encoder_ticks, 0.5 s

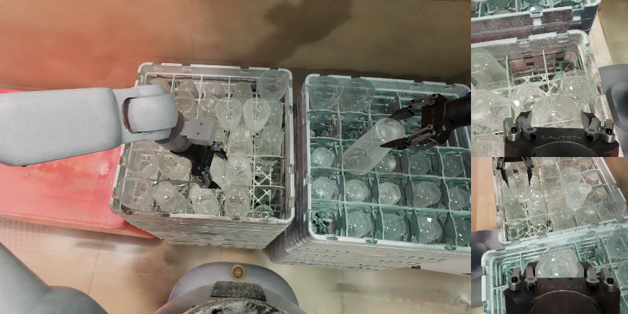R joints -75 -29 47 96 61 -19 -73, 426 -284 1019, 11 49 -87, 98 -21 0, 59. L joints 109 50 -69 -114 -69 21 38, 365 59 847, -6 -41 -91, -99 15 0, 74. Camera 124 6 1590, 36 3 -93, 8 -100 0
1196,1723,2586,3138,2747,1833,1215,59,3294,2616,1258,747,1267,2286,2475,74

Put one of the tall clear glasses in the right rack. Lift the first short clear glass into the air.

1048,1690,2577,2839,2770,1964,1142,18,3294,2616,1258,747,1267,2286,2475,34
